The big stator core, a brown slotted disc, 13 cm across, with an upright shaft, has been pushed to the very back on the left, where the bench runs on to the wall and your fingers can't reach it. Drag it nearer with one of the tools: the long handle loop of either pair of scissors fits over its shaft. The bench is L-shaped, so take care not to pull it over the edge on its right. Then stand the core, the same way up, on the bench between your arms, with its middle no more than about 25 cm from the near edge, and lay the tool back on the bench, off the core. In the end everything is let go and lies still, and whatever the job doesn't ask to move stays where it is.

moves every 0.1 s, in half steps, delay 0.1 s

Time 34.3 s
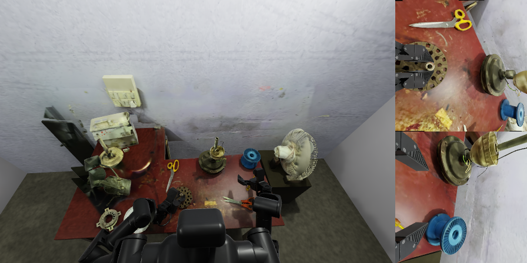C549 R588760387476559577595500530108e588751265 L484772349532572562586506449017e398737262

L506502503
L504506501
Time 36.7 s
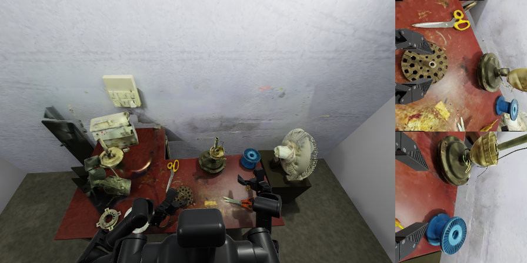C549 R588760387476559577595500530108e588751265 L484761344534572560586503449059e397735264

L483434501506500503506
L490466502
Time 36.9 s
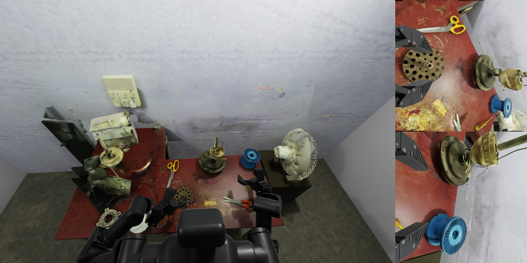C549 R588760387476559577595500530108e588751265 L483756343534572561586504449063e396734266

L493484510
L496496504
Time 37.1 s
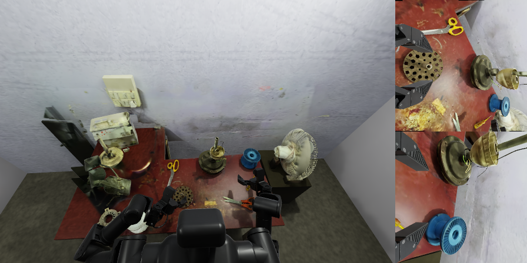C549 R588760387476559577595500530108e588751265 L483753343534571562586504448065e394732268

L497500503
L497500503
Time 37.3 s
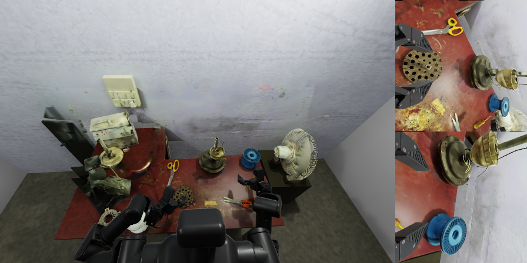C549 R588760387476559577595500530108e588751265 L483752344533571562586505448065e394732268

hold
hold
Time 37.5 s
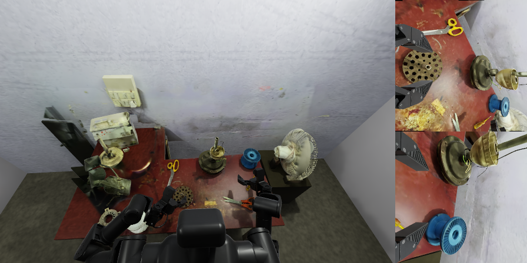C549 R588760387476559577595500530108e588751265 L483752344533571562586505449065e394732268

hold
hold
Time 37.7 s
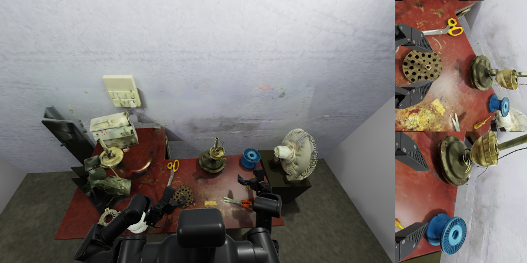C549 R588760387476559577595500530108e588751265 L483752344533571562586505449065e394732268

hold
hold
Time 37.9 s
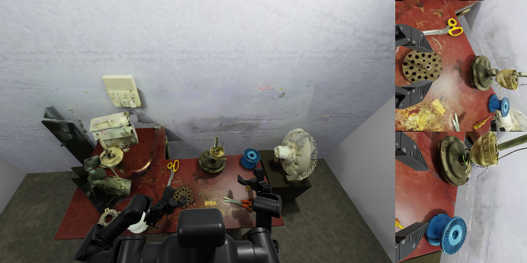C549 R588760387476559577595500530108e588751265 L483752344533571562586505449065e394732268

hold
hold
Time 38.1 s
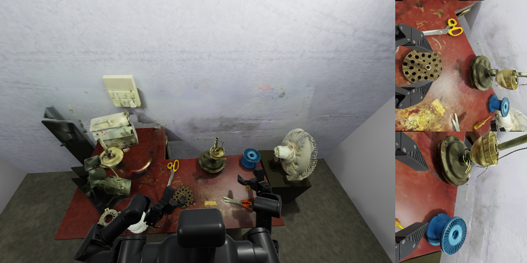C549 R588760387476559577595500530108e588751265 L483752344533571562586505449065e394732268

hold
hold
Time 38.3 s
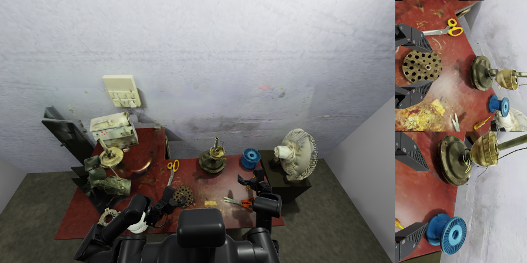C549 R588760387476559577595500530108e588751265 L483752344533571562586505449065e394732268

done
